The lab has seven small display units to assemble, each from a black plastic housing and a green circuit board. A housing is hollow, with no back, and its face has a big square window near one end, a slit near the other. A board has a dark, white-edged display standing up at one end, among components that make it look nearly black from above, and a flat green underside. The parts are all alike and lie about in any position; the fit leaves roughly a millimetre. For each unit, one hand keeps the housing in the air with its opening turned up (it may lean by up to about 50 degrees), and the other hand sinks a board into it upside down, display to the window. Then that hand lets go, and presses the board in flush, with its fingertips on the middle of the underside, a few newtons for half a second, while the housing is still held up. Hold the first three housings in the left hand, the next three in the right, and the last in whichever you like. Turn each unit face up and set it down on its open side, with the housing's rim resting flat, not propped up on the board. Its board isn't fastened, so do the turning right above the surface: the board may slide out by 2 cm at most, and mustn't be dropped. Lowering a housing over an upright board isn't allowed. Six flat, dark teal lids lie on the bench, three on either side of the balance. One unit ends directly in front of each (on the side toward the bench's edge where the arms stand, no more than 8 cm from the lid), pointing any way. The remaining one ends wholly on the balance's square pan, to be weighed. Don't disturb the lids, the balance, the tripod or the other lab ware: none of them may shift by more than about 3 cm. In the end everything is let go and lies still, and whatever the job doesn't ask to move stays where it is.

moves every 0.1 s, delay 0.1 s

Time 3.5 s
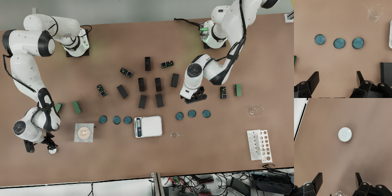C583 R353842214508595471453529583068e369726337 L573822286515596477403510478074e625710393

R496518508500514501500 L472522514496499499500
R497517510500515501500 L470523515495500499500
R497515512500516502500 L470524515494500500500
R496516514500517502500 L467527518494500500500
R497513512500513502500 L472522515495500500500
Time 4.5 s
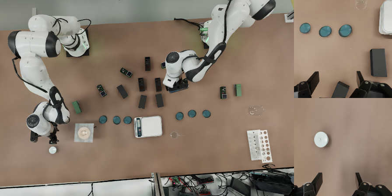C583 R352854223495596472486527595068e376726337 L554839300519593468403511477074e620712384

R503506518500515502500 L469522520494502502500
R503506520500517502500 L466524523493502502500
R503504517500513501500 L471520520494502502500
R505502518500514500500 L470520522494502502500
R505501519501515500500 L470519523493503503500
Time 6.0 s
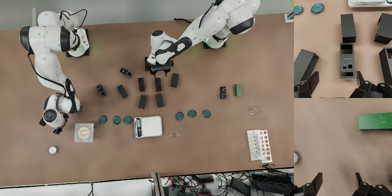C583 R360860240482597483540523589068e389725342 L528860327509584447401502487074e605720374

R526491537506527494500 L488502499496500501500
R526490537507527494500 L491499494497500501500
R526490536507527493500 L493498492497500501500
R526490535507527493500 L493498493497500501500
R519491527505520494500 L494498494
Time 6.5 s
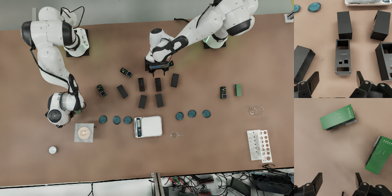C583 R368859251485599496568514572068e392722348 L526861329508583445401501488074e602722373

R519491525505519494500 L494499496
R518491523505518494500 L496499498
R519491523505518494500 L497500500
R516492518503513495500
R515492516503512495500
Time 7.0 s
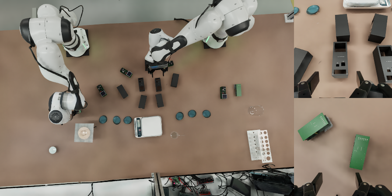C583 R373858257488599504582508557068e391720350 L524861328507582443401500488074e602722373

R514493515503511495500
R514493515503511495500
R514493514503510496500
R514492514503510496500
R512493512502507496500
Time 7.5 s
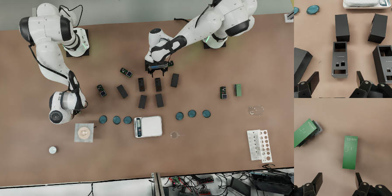C583 R376857261491599508588505547068e391720352 L524861328507582443401500488074e601722373

R511493511502507496500e502496509
R511493511502507496500e504497509
R509493510502506496500
R508496508502504497500
R505497506502502498500
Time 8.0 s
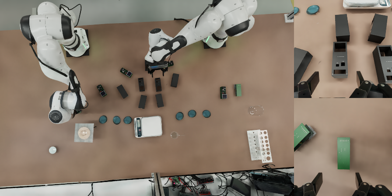C583 R379856263494599510591502541068e392719353 L524861328507582443401500488074e601722373

R504498506501502498500
R503498505
R504498505
R504498504
R504498503
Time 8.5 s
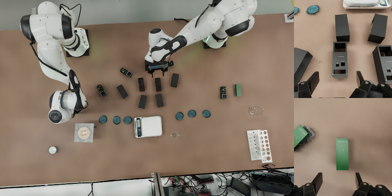C583 R379856264494599510592501540068e393719354 L524861328507582443401500488074e601722373

R503498502
R502498501
R501498501
R501498501
hold
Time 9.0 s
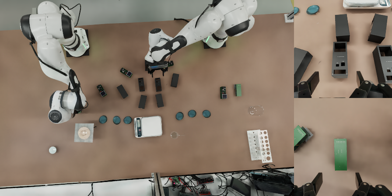C583 R380855264495599511592500539068e392719354 L524861328507582443401500488074e601722373

hold
hold
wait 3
R497503502 L501502496
R496506505 L501505493
R493513512 L501511485
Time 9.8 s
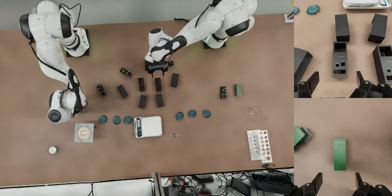C583 R380855265496599511592499539068e392719354 L524861328507582443401500488074e601722373

R491519516 L502518478
R491524515e509504497 L501524476
R492526513e513506495 L499529477
R493527508 L496531480503500502500
R492527502 L494529483503500502500
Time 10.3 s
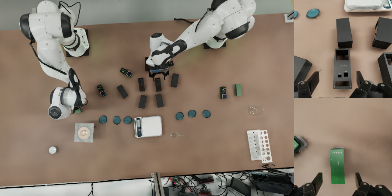C583 R379861272497599513593498537068e392719354 L526865320508581441401502488074e601724369

R492523497498498502500 L494524488502500502500
R493521495498498503500 L493520490
R493520494498498503500 L493517492
R492519494499498502500 L493516492
R492519495499498502500 L494515492
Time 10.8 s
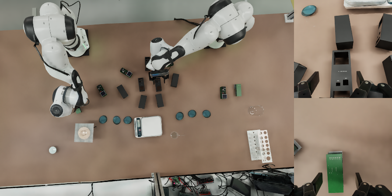C583 R379867274497599512593498537068e396721353 L527871316508581442401502489074e599728365

R491515494499498502500 L494513494
R492515493498497502500 L495513495
R493515493498497502500 L495513495
R493515493498497501500 L495512495
R493514494498498501500 L495511496
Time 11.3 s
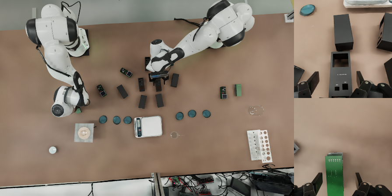C583 R378870274497599512593498537068e397722351 L527873315508581442401502489074e598730363

R492512494 L494509497
R492510494498498502500 L494508498
R493509494499498502500 L494508498
R494508494499498502500 L496507499
R494508494499498501500 L497506499
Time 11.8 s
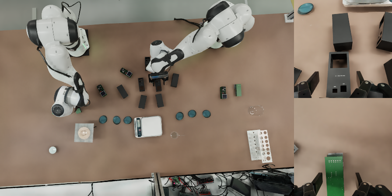C583 R378871274497599512593498537068e398723350 L526874314507581442401501488074e597731362

R494507494 L498503500
R495505495
R497502495
R500500496 L500498500
R502499497 L500498501
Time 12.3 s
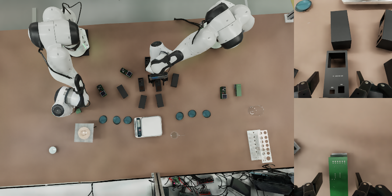C583 R376873273496599511592500538068e399724348 L525876314507582443401500488074e597732361

R502499499 L501498501
L501498501
L501498501
L501498501
L501498501
L501498501
L501498500
L501498500
L502498500
L502498500
L502498500
L502498500
L502498500
L502499500
L502499500
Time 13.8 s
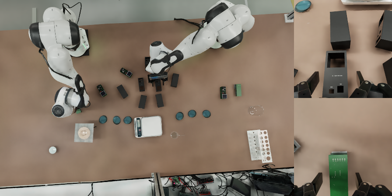C583 R376873272496599511592500538068e399724348 L525875314507582443401500488074e597732361

L502500500
hold
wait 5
R500499500500500500460 L500500500500500500460
R500499500500500500460 L500500500500500500460
R500499500500500500460 L500500500500500500460
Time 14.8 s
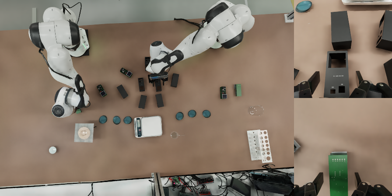C583 R376873273496599511592500538060e399724348 L525875314507582443401500488067e597732361

R500499500500500500460 L500500500500500500460
R500499500500500500460 L500500500500500500460
R500499500500500500463 L500500500500500500460
R500499500500500500465 L500500500500500500460
R500499500499500500465 L500500500500500500460
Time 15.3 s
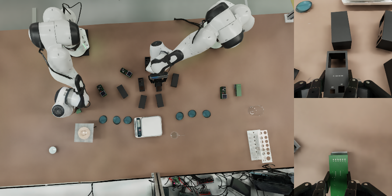C583 R376873273496599511592499538035e399724348 L525875314507582443401500488041e597732361

R500499500499500500465 L500500500500500500460
hold
hold
hold
hold
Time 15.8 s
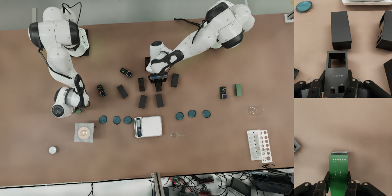C583 R376873273496599511592499538035e399724348 L525875314507582443401500488041e597732361

hold
hold
hold
hold
R500499499 L500499500
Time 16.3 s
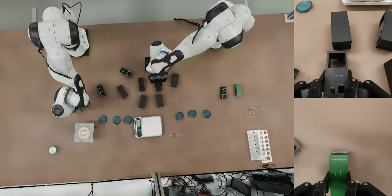C583 R376873273496599511592499538035e399724348 L525875314507582443401500488041e597732361

L500498500
R500492500 L500492500
R500485500 L500485500
R501472501 L500471501
R503461502501500500490 L501460502502499500490
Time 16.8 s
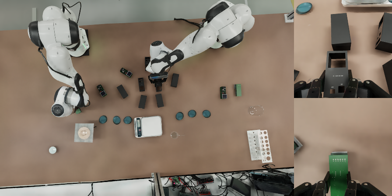C583 R376871272495599510592501539035e398723350 L525873313506581442401499488041e598730362

R516455504503497497490 L506448503504496500490
R528453505505494494490 L511441503507493501490
R539460505506492491490 L517443502508491503490
R544466502506490490490 L521448501509490504490
R545471500506489491490 L523455502510489505490
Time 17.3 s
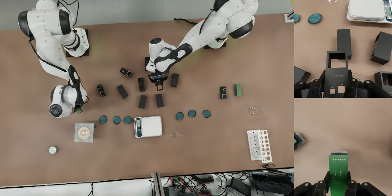C583 R383858272499599512589495545035e391717358 L526856312509583446402497479041e605722371

R533480499504490494490 L518470503508492504490
R534482498504489494490 L515473504509492505490
R537482498504489493490 L514474506509492506490
R543479498505487492490 L513471507511491507490
R537482497504490493490 L511475504508493506490
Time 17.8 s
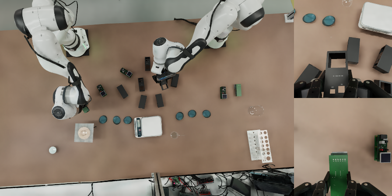C583 R397851273507599516582486556035e388715361 L533843312511588455407493465041e613715381

R538481497503490493490 L510475504508493507490
R540481497503490492490 L509476505508493508490
R545479498503489491490 L509476506510493510490
R538482498503491493490 L507480504508495508490
R539482499502491493490 L506481504508496509490
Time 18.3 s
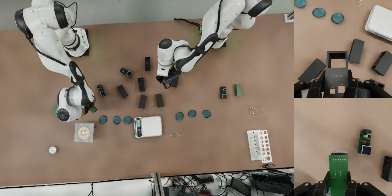C583 R411845272513597518572478566035e388715361 L537834312507593464413489452041e618711390

R541482499501490493490 L504482505508496511490
R546480500501489492490 L504482505509495512490
R538482500501491494490 L504486503507497510490
R539481500500491494490 L504487501507497511490
R541481500500491493490 L502488502508497512490
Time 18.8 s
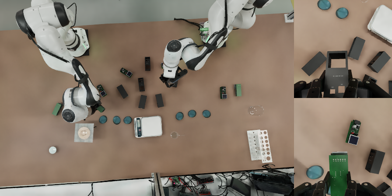C583 R425839272519596519562474574035e389715362 L539827314499596473419483444041e622710399

R546479501499490492490 L501488503509497514490
R538483502500492494490 L500490502507498511490
R539482502499492494490 L498491503507499511490
R541481503499491494490 L495492504507499512490
R545479502498490493490 L493492505509498514490
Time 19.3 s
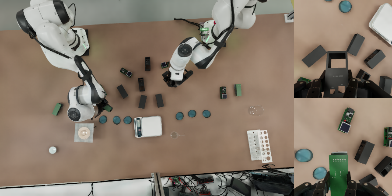C583 R438833272524595517552472580035e390715364 L540823314487597482426478436041e624709404

R538482502499492495490 L494495503507499512490
R539482502498492495490 L494495503507499512490
R541481503497492494490 L493496503507500513490
R545479503496491494490 L492496503508499515490
R538483502497493495490 L493497502506500512490
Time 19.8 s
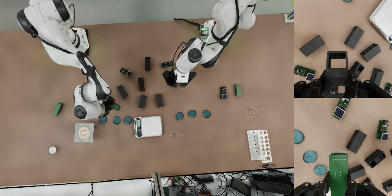C583 R452826273529594516542473587035e390714365 L540821315474596490433475430041e626709405

R539483501496494495490 L493497501507500512490
R541482500495493494490 L491497502507500513490
R545480500494493493490 L490497502509500515490
R538484501495494494490 L492498503507501512490
R539483502495494494490 L492498502508501512490
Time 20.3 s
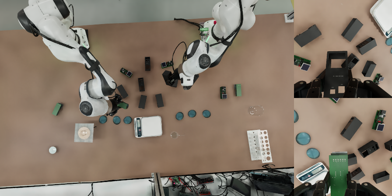C583 R465819275534593512533476591035e390714367 L539819315460591497440471425041e628709405

R541482502495493494490 L490498502508501513490
R545479502494493493490 L488498502509500515490
R538483501495494495490 L488499501507501512490
R539482502495494495490 L488500500508501512490
R541481503495494494490 L486501499508501513490
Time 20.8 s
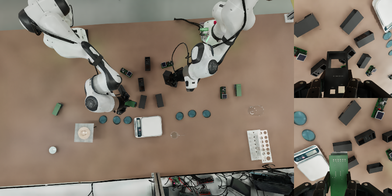C583 R478811276540591508524481595035e391714368 L538818315447585503447470420041e629709404

R545478504494494493490 L484501497509500516490
R538483503495495494490 L485502495507501513490
R539482504495495494490 L485502493507501514490
R541481504495494494490 L483501492508501514490
R545478505494494493490 L481499490509500516490
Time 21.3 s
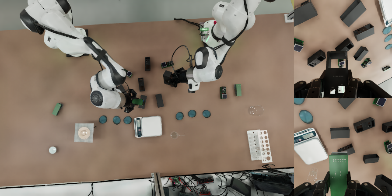C583 R491803278546589504517487598035e392714369 L537818315436576508454471416041e629709401

R538483504495495494490 L482499488507500514490
R539483504495495494490 L482499486506500515490
R541482504495494493490 L482499484507500516490
R545479504494494493490 L481498483507499517490
R539484503495495494490 L484499482506500514490
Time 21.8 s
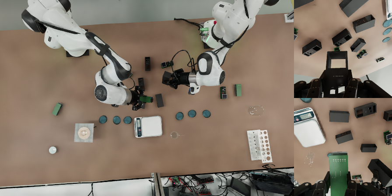C583 R503794280554584501510493599035e393714370 L534817315425565513461473412041e628709396

R541485503495495494490 L482499478507499517490
R543485503495495494490 L480497475509498521490
R536490501496496496490 L482498477507498519490
R529496499497497497490 L482499472507497520490
R523502497498498499490 L480498469508496522490
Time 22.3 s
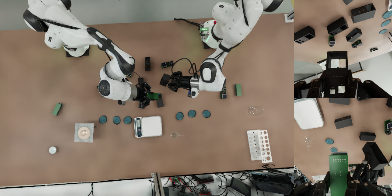C583 R513786283561580499504498600035e394714371 L531817311414549517469478407041e627711388

R518506495 L478496465509495526490
R516508495 L478497461510495528490
R515508495 L479498457510494528490
R514508496 L479499453509493528490
R514508496 L479498451509493528490
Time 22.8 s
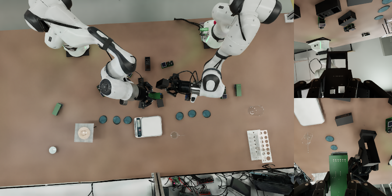C583 R515784283561579498503500600035e395714371 L526814304404522516481486403041e624715374

R512508496 L479497451508493528490
R508507497 L484498459505495522490
R504504497 L485499461504495520490
R500500498 L486497463503495519490
R498498499 L487495465503494519490
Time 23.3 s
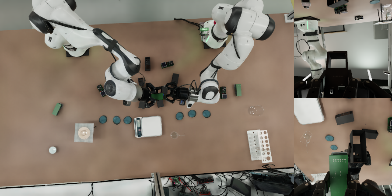C583 R519787282561580498502500600035e399716370 L522814294401496511489495401041e621724359

R497497501 L488496468502495517490
R497498502 L490497471501495515490
R497499504 L491497473501495513490
R498499504 L492496474500495513490
R498499504 L493496475500495513490
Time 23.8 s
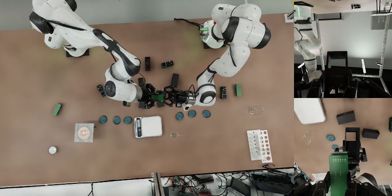C583 R519787281561579498503501600035e399716370 L519813289402483507492500400041e620730351

R498499504 L494496475500495512490
R497499504 L495497477500495511490
R497499504 L496498478499495510490
R497499503 L496498481499496508490
R497500502 L497498483498496507490
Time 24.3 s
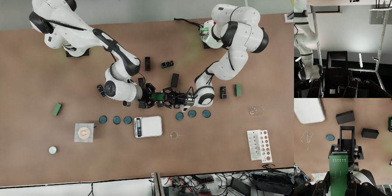C583 R519786281561579498502500600035e399716370 L518812286403476505494502400041e620733348

R498501502 L498497484498496506490
R498502501 L498496484498496506490
L498496484498496506490
L498498487498497505490
L499501491498498504490
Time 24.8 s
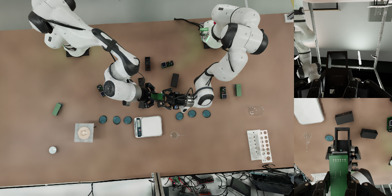C583 R519787282561579499502499600035e398715370 L517811283404473504496502400041e620735346

L499502496
hold
hold
L500498501
L500498502
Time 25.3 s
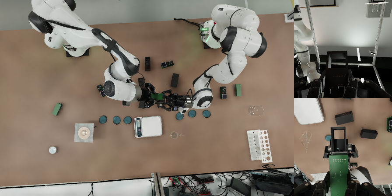C583 R518787282561579499502499600035e398715370 L517812281405469503497500400041e620738344

L501498502
L501499502
L501499502
L501499502
L501499502
L501499502
L501499502
L501499502
L501499502
L501500502
L501501502
L501502502
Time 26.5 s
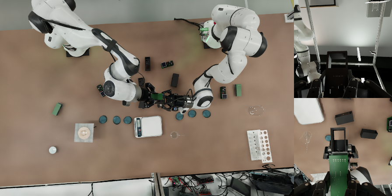C583 R518787282561579499502499600035e398715370 L517811281405469503497499400041e620737344

hold
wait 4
R498502500
R496505500501499500490
R491511500504497500490
R486517500506495500490
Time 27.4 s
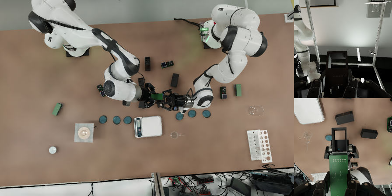C583 R518787282561579499502500600035e398715370 L518812282405470503497500400041e621737344

R481521500509493499490
R480522498510493499490
R485518498508495499490
R490517498507495499490
R494515500506496499490
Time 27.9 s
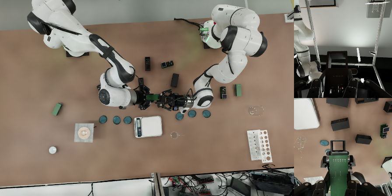C583 R512792282561579509495493600035e398716368 L518812282405470502497500400041e621737344

R496514500506496500490
R498513499505497500490
R500512498505498500490
R503510497504499499490
R505509497503499499490
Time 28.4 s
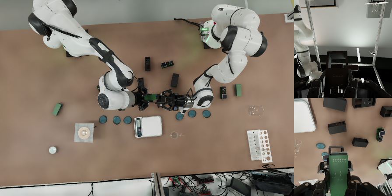C583 R510796283560579514492489599035e399716367 L517812282405470502497500400041e621737344

R506508496
R506508496
R506507496
R507506495
R506504495
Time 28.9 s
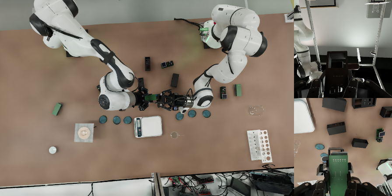C583 R510799283560579514492488599035e400717366 L517812282405470503497500400041e620737344

R506503495
R506502495
R505502496
R504502496
R502502497
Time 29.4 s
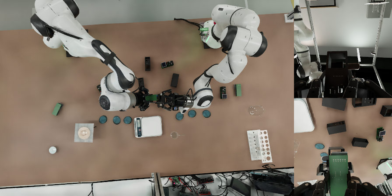C583 R511799282561578515492488599035e401718366 L517812282405470503497500400041e620737344

R501501498
hold
hold
hold
hold
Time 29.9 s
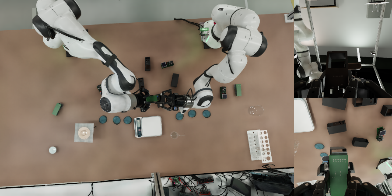C583 R512800281561578516491487599035e403718365 L517812282405470503497500400041e620737344

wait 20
R501502500
R502502499
R503503499
R503504498
R504505498
R504506497
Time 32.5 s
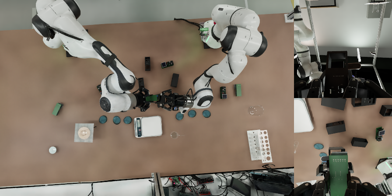C583 R512800282561578516491486599035e402718365 L517812282405470503497500400041e620737344

R504506497
R505506496
R505505496
R505505495
R505505494
R504506493
R504506493
R504505492
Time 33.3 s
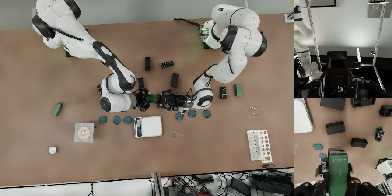C583 R511801282560578517491486599035e402718365 L517812282405470503497500400041e620737344

R504504492
R504504492
R504503492
R504503492
R503503492
R503502493
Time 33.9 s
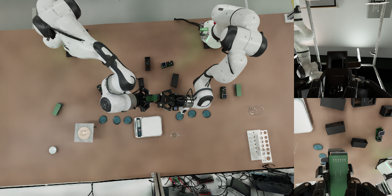C583 R512801282561578517491486599035e403719365 L517812282405470503497500400041e620737344

R503501495
R502500497
hold
hold
hold
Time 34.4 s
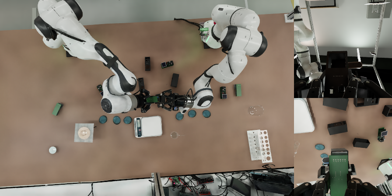C583 R512802280560578516491487599035e404719364 L517812282405470503497500400041e621737344

hold
R500499501499501499490
R500500501498501499490
R501501501497502499490
R500501502497503499490
R499501503497502499490 L498499502
R498500504498502499490 L497498503
R497499504 L497498503
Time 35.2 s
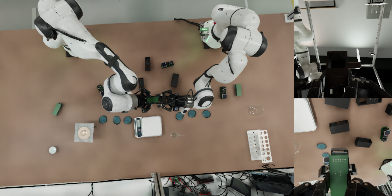C583 R514803280561578513493489599035e404719365 L518812281404471502498500400041e621737344

R497499504 L497498503
R497499503 L497498503
R497499503 L497498502
R498499502 L498498502
L499498501
